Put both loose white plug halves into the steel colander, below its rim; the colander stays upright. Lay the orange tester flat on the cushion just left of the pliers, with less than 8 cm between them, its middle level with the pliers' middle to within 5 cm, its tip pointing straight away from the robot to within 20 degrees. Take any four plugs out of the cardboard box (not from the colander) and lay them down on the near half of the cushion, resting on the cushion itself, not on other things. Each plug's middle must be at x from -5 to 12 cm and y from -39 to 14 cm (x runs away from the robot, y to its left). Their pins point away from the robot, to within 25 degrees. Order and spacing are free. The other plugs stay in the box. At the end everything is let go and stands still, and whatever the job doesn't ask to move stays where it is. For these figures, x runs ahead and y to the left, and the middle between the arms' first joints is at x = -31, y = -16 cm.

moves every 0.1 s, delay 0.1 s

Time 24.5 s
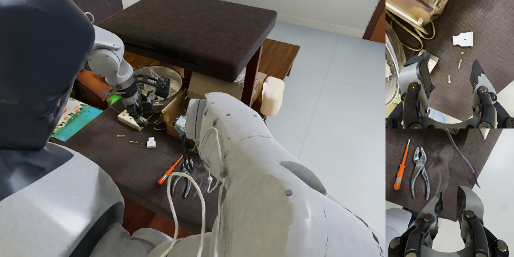C545 R515647367506591541599499487020e521557270 L461658410525597506500506400052e385554379

L506515491497495502500
L506517490497496502500e510509509
L504509494498498501500e504506507
L503508497499498501500
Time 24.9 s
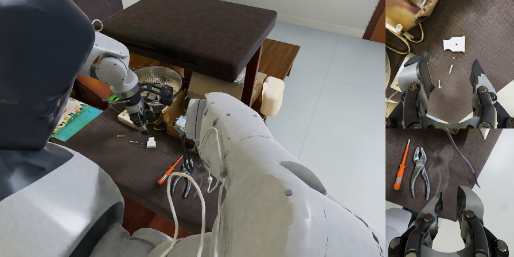C545 R515647367506591541599499487020e521557270 L463664407523597503505502400052e389556380

L503508500499498501500
L503510499
L503508500499499500500
L502506500500498500500
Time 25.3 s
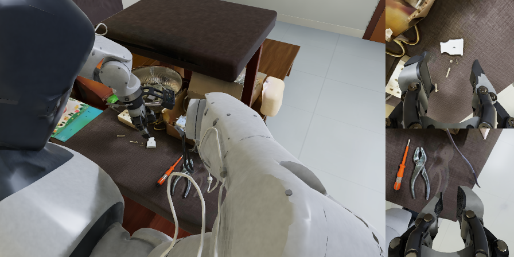C545 R515647367506591541599499487020e521557270 L463667407522598502507501400052e390557382

L502506501
L501506500499499501500
L501507499
L502505500
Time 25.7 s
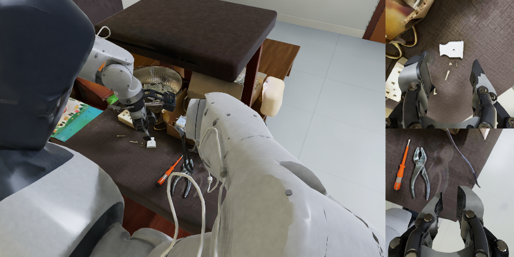C545 R515647367506591541599499487020e521557270 L464669407521598502509500400052e391558383

L501503500e499503504
Le498503504
hold
hold
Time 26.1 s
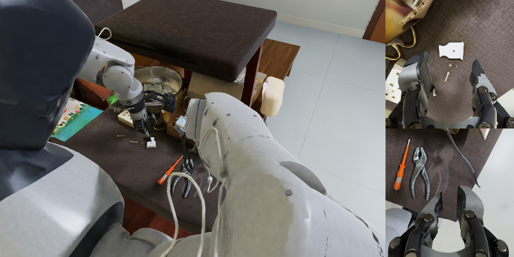C545 R515647367506591541599499487020e521557270 L464670407521598502509500400052e392559384

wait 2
L502510501500499500500
L502519501
L500524500
L500523501
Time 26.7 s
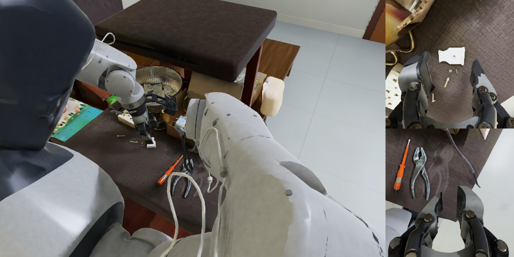C545 R515647367506591541599499487020e521557270 L465675407521598502510500400052e394562386

L501518501
L500513500e502509508
L500507500500499500475e499506506
L500503499500499500475
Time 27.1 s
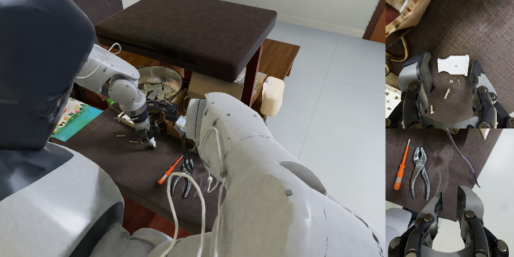C545 R515647367506591541599499487020e521557270 L465681407521598503510500401045e396565388

L500501499500500500483
L500501498500501500487
L497483501501502499487
L494465504502504499487
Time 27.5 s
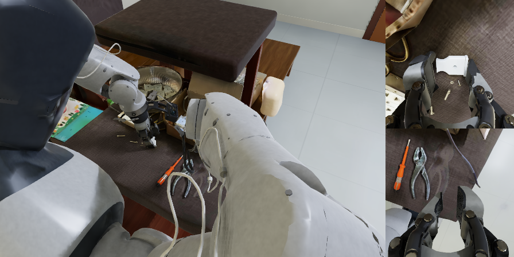C545 R515647367506591541599499487020e521557270 L464679407521598502509500400041e393564388

L493461517505506498490
L492468524507509497490e474492498
L493484516504505498490e482498502
L499494505
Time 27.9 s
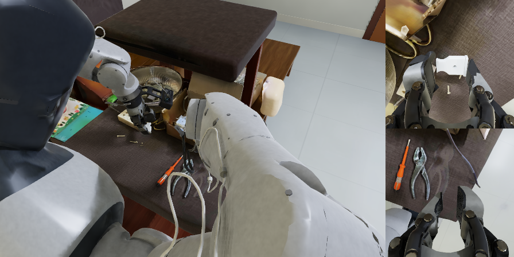C545 R515647367506591541599499487020e521557270 L461667414524597507501507400041e387560386

hold
hold
hold
L496492510503504499490
L492485521506508498490
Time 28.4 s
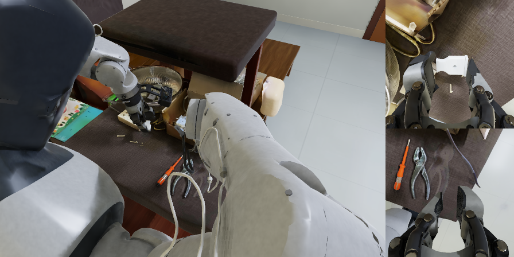C545 R515647367506591541599499487020e521557270 L461666415524597507497508400041e384559386

L490482528507508498490
L490482528507507498490
L490482528507507498490
L490482528506507498490e481503504
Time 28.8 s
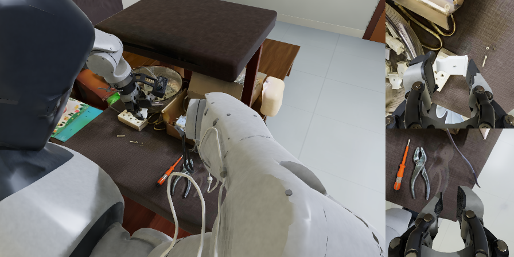C545 R515647367506591541599499487020e521557270 L457659425528595513485518403041e379559386

L491485530506507498490e482506507
L492487530507507498490
L494492530507507499490
L495495532506507499490
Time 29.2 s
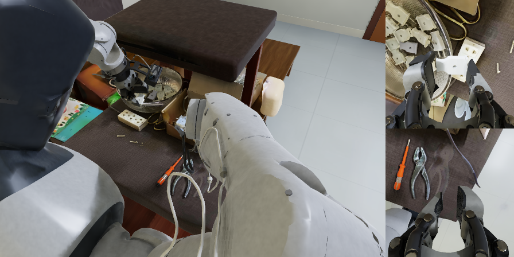C545 R515647367506591541599499487020e521557270 L454654437532593519475528407041e374561388

L497500533506507499490
L497503534507507499490
L499507532507507500490e496518516
L500510531506507500490e497520517
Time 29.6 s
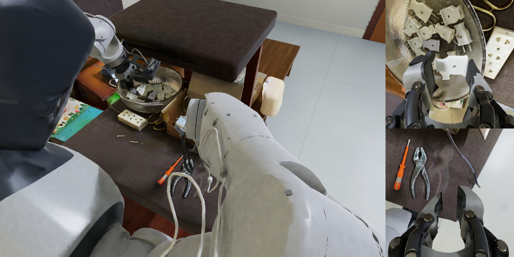C545 R515647367506591541599499487020e521557270 L453654451535590525465537414041e373565392

L504516526503504499490
L505520524
L507524517
L507522511
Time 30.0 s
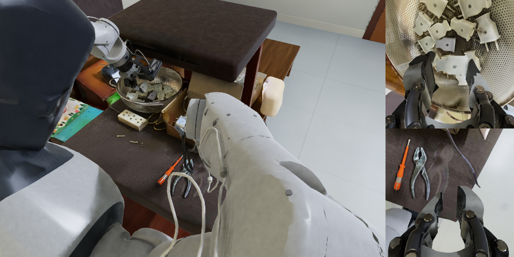C545 R515647367506591541599499487020e521557270 L455661461537589526462540416041e375572397

L506519507
L504510504
L503509503
L504509504
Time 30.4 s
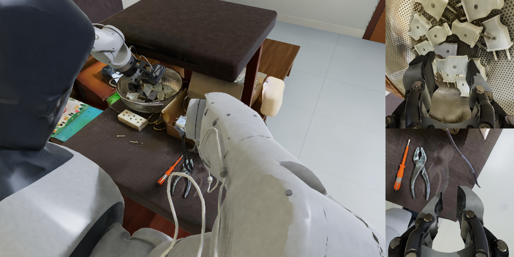C545 R515647367506591541599499487020e521557270 L457666462537589526462540416041e379576400

L504510504
L503508503e501509505
L503506503e499508504
L501504502
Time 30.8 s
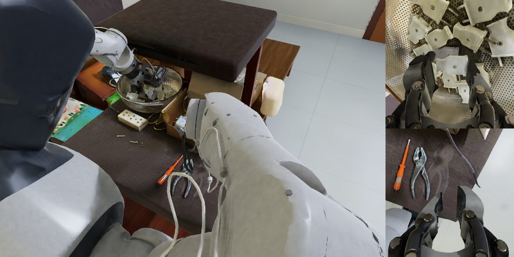C545 R515647367506591541599499487020e521557270 L458670464537589526462540416041e380579401

L501504502
L501505502
L502506502
L502504502
